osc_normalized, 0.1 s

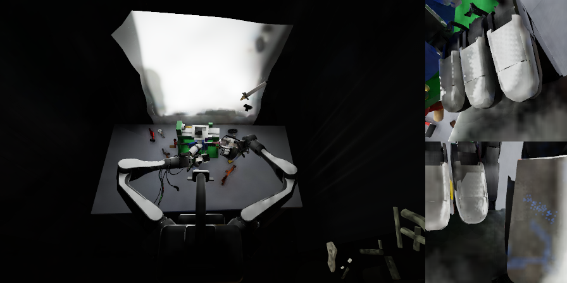R 502 -105 132, 83 52 -22, 26 0 97, 14, tips 40 93 67, 43 53 72, 26 76 4, 40 74 -8, 53 73 -26. L 487 19 113, 100 -4 -2, -2 -1 -100, 16, tips 37 -94 69, 36 -51 71, 20 -73 12, 33 -72 -2, 47 -71 -16. Camera -172 -18 1301, 51 -3 -86, -1 -100 2

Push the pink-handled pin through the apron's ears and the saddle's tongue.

[0.000, 0.000, 0.000, 0.000, 0.000, 0.000, 1.00, 0.000, 0.000, 0.000, 0.000, 0.000, 0.000, 0.000, 0.000, 0.000, 0.000, 0.000, 0.000, 0.000, 0.000, 0.000, 0.001, 0.002, 0.004, 0.000, 0.000, 0.000, 1.00, 0.000, 0.000, 0.000, 0.000, 0.000, 0.000, 0.000, 0.000, 0.000, 0.000, 0.000, 0.000, 0.000, 0.000, 0.000]
